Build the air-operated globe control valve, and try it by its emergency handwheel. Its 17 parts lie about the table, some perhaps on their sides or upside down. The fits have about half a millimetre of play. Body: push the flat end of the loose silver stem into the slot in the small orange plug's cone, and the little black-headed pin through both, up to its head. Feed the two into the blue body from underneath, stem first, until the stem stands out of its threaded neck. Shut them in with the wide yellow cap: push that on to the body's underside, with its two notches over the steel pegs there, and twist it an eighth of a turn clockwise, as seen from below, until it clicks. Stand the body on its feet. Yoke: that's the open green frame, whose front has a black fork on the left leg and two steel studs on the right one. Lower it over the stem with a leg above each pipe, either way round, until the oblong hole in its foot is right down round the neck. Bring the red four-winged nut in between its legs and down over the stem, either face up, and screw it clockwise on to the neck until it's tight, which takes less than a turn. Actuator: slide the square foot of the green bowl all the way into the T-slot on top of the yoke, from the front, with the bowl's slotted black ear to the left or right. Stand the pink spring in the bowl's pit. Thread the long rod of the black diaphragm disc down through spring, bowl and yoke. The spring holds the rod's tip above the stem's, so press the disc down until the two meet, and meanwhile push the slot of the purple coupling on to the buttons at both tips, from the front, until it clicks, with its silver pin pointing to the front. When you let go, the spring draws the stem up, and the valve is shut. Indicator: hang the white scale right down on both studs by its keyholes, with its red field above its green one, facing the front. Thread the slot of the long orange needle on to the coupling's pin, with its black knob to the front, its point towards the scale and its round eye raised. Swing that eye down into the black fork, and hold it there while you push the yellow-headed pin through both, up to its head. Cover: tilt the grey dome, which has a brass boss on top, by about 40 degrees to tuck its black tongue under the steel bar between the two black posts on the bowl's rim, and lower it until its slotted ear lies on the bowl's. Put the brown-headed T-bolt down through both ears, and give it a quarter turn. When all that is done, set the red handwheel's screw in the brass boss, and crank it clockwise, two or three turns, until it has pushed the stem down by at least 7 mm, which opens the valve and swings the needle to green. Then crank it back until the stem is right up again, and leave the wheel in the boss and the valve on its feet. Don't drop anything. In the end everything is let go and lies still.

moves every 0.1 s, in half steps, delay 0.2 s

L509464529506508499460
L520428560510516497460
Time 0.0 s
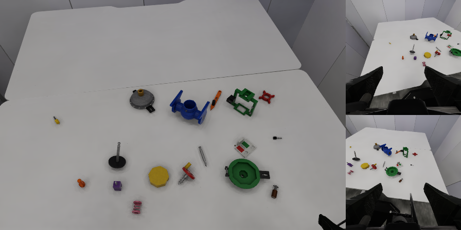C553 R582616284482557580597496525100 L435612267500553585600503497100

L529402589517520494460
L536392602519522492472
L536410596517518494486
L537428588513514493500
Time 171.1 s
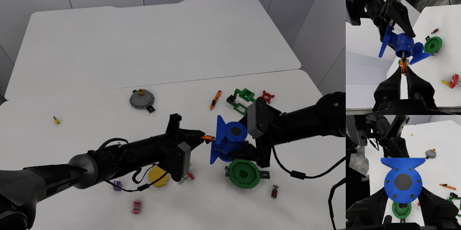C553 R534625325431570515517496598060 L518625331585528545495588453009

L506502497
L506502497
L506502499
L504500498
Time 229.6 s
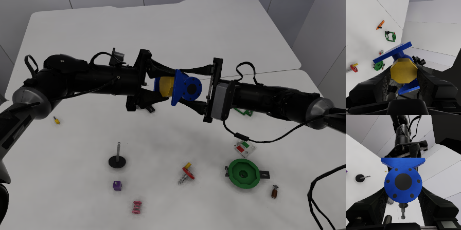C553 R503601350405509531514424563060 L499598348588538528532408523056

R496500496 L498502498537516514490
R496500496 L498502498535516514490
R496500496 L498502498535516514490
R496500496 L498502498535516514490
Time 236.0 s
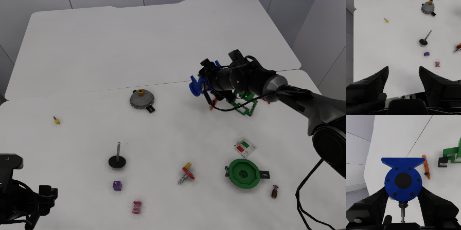C553 R528640390473573563557565449060 L426630296501587550600499500072

R489534467464512516490
R493530471469510513490
R495524475473506509490
R498520478477504508490
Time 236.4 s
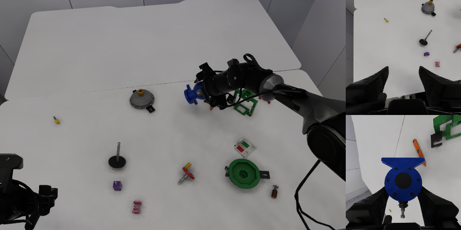C553 R524644385468580551542560432060 L426630296501587550600499500072

R500518480479502506490
R500518480479502504490
R502518480479502504490
R502518480479502504490
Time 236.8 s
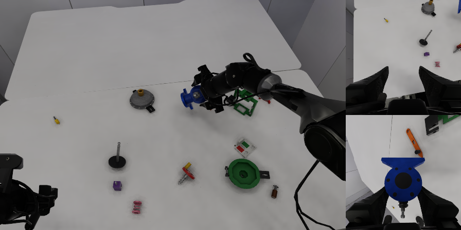C553 R521646383465582545536557426060 L426630296501587550600499500072

R504516482484500502490
R507514487488498499490
R511512489490498497490
R513512489492498497490
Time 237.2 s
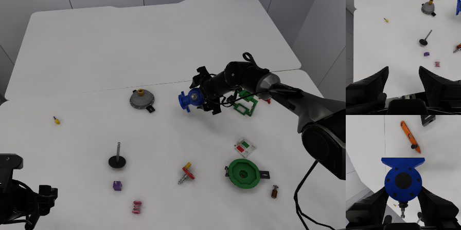C553 R519647381462583541532553422060 L426630296501587550600499500072

R513512489492496497490
R513512491492496495490
R513510491492496495490
R511508495
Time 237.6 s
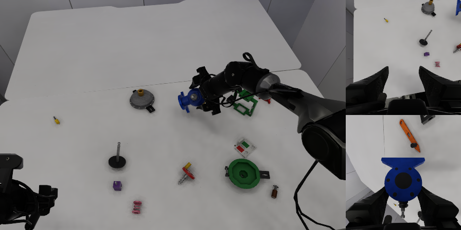C553 R519647381462583540531553421060 L426630296501587550600499500072

R510504501
R508500505
R504498504
hold
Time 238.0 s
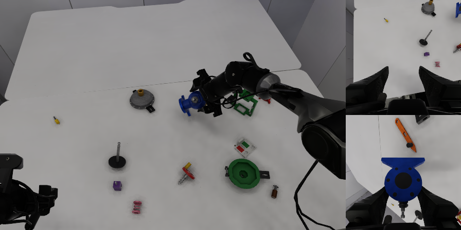C553 R520648379462585537533550420060 L426630296501587550600499500072

hold
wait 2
R486506484489504509490
R471512471476508518490
R458514459465510527490
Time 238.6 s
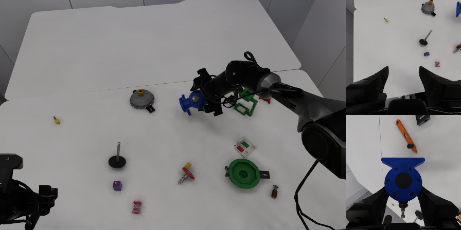C553 R520648379462585537533549420060 L426630296501587550600499500072

R449512452459512530490
R445508450456510532490
R443504448456510532490
R441502446455506529490
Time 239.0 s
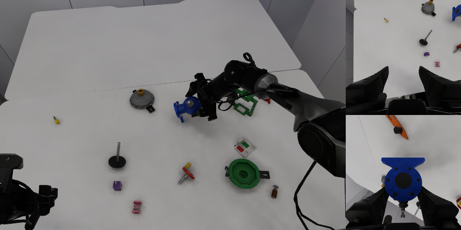C553 R514651373452585522523536410060 L426630296501587550600499500072

R440504443455506529490
R440510441453502529490
R446514442455502527490
R457510453466500521490
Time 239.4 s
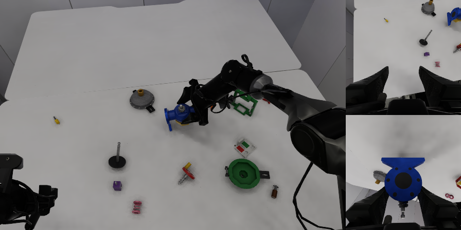C553 R506652367441580507515519403060 L426630296501587550600499500072

R464514462474500515490
R467516470481498510490
R468518475485498508490
R470516475485498507490
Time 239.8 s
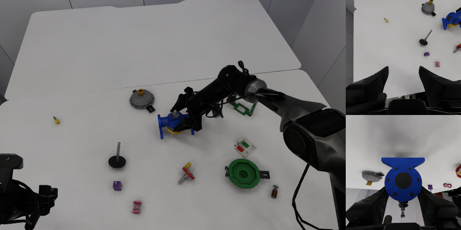C553 R502654362435576497513508401060 L426630296501587550600499500072

R474512475487498507490
R476508475489498507490
R476508477489498507490
R476510477489498507490
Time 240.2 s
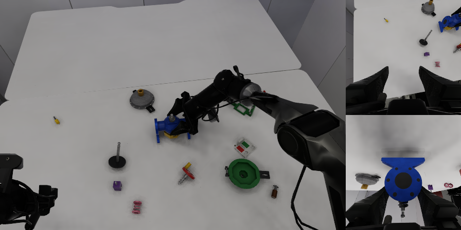C553 R499658361434575494513504401060 L426630296501587550600499500072

R478510478489498507490
R482504480491498505490
R484498482491500505490
R486496484493500505490
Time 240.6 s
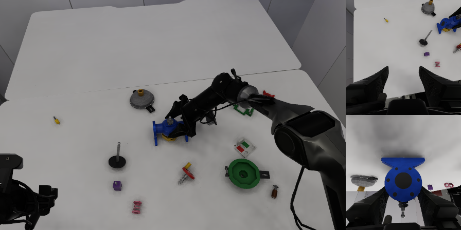C553 R497660360433574493513502401060 L426630296501587550600499500072

R486496484493500505490
R488496485494500503490
R488498485494500503490
R491498487494500503490
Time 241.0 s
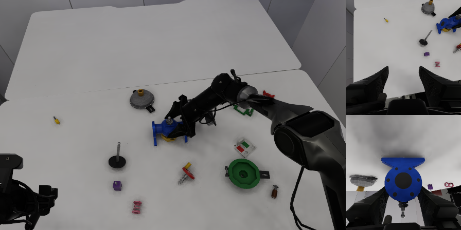C553 R497660360432573492513502401060 L426630296501587550600499500072

R495500489
R499500492
R501500494
hold
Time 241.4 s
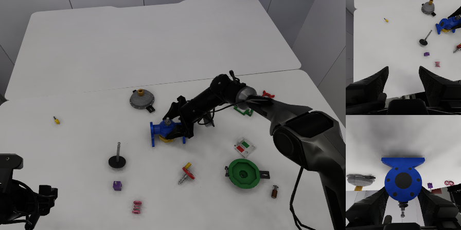C553 R496660359431572491513500401060 L426630296501587550600499500072

hold
hold
hold
hold
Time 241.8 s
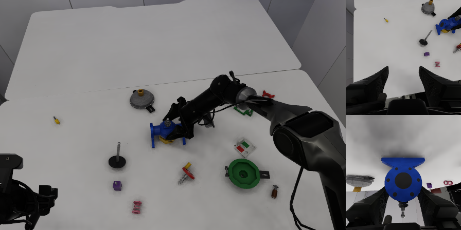C553 R496660358431572490513499401060 L426630296501587550600499500072

hold
R500500500
R500504500
R500506500
R498508500
R498510500500498500490
R498512502
R500510502
R500508502
R500508502
R500508502
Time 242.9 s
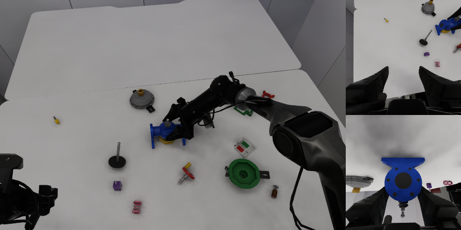C553 R495660358431572490514499401060 L426630296501587550600499500072

R500508502
R500506502
R500506500
R500506500
R500506500
R500506500
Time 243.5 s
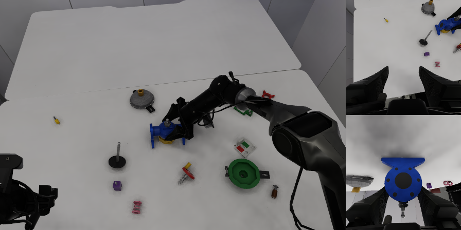C553 R495660358431572490514500401060 L426630296501587550600499500072

R502506500
R502506498
R502504498
R502504500
R502504500
R500504498
R500504498
R502504498
R502504500
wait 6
R500500500500500500517
R500498498500500500517
R500498500500500500514
R500496500
R512464503
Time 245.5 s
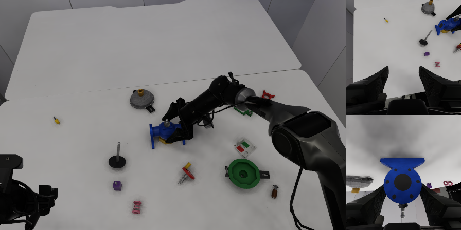C553 R495661358431571489514499401075 L426630296501587550600499500072

R525434507
R522438504
R518456504
R510478505
R506484503
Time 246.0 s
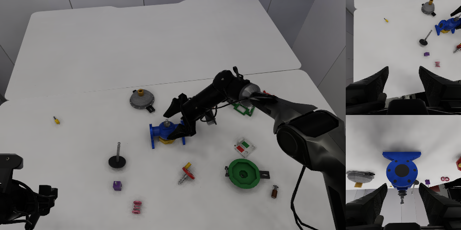C553 R497655358430571489514499401075 L426630296501587550600499500072

R508486503
R506486503
R506486505
R504488504
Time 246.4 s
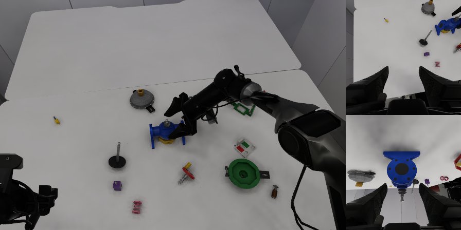C553 R497654358431571489515499401075 L426630296501587550600499500072

R502494502
hold
hold
hold
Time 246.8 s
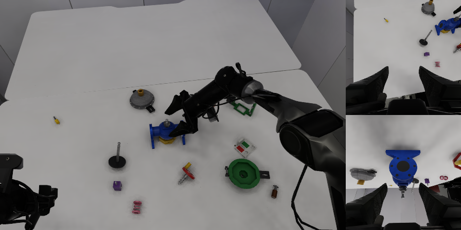C553 R498653358431571489515500401075 L426630296501587550600499500072

R520510500507496487524
R540520500513490473524
R556528502518486464511
R562532502518486460500
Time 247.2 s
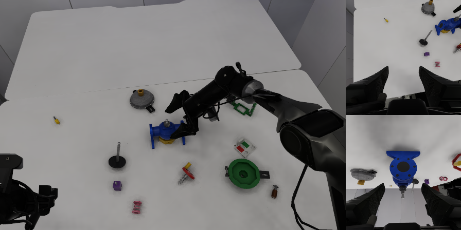C553 R499653358433574490516501401093 L426630296501587550600499500072

R564530505518486458500
R568528507518486458500
R569526509519486456500
R567524509519484456500
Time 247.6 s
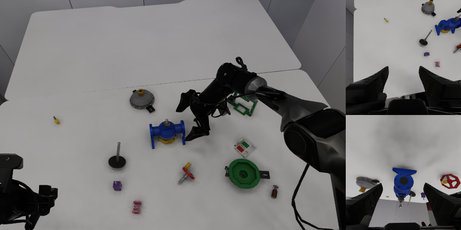C553 R510657360452587495524508403098 L426630296501587550600499500072

R567520511518484458500
R569516515520484458500
R570510519520486458500
R570506523523486456500
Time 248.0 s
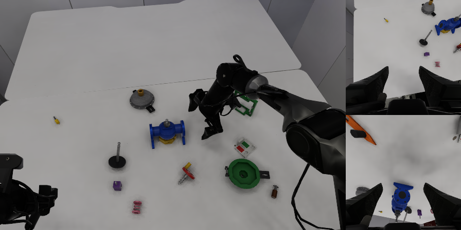C553 R524660364476597504536512407098 L426630296501587550600499500072

R568500527523486456500
R567494529522484458500
R565488533522484458500
R563484535522484458500
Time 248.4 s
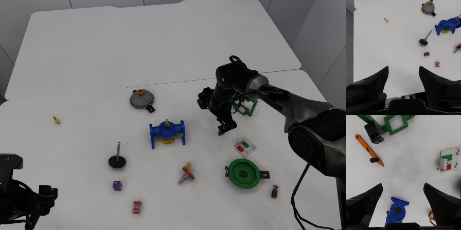C553 R535659368497599513544513411098 L426630296501587550600499500072

R559480536522484458500
R557476536524482458500
R554474538522482458500
R550474537522482460500
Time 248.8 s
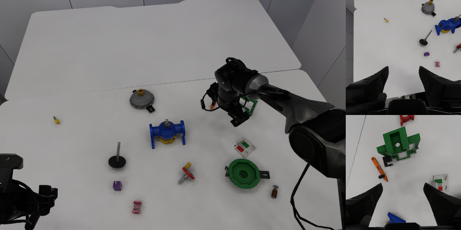C553 R548655375521594527555512417098 L426630296501587550600499500072

R531482527515486471500
R524486525513486473500
R520488522513486475500
R520490522511486475500
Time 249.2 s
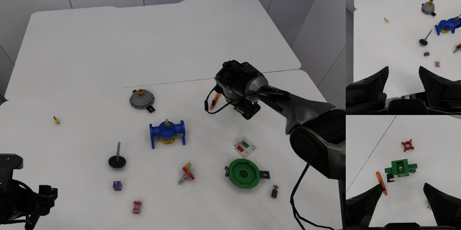C553 R556651380535586538562509422098 L426630296501587550600499500072

R512498515508488481500
R508500515506490483500
R507504513506490485500
R505506513504490484500
